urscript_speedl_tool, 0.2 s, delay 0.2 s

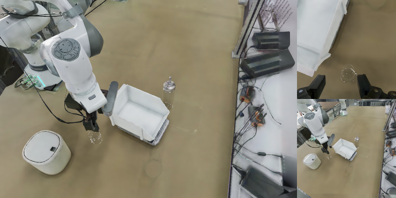R -197 675 419, 1 100 5, -10 5 -99, 60. Camera 836, -1 79 61, 100 1 0

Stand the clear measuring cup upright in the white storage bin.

speedl(in_tool([-0.055, 0.003, 0.115, -0.08, -0.01, -0.48]), a=5)
rq_move(2)
